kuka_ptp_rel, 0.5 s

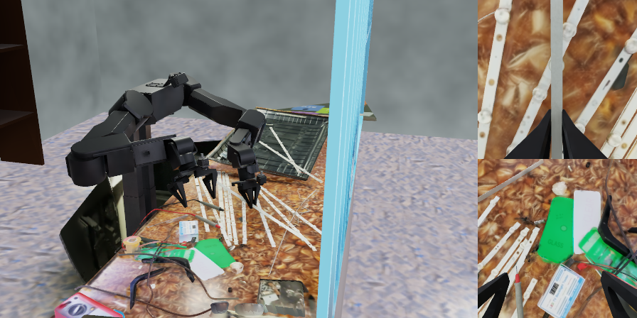R joints -44 75 49 -126 -63 -77 73, 371 -443 138, 47 -30 -83, -53 -85 1, 99. L joints 71 9 -91 75 75 46 -65, 456 -189 19, 27 -23 -94, -63 -78 0, 10. Camera 937 -1674 759, -32 88 -34, 94 34 0

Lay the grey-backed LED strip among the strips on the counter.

L: PTP_REL {A1 -0.09, A2 -0.02, A3 0.19, A4 0.00, A5 -0.32, A6 -0.02, A7 -0.25}
L: GRIP(0.0)
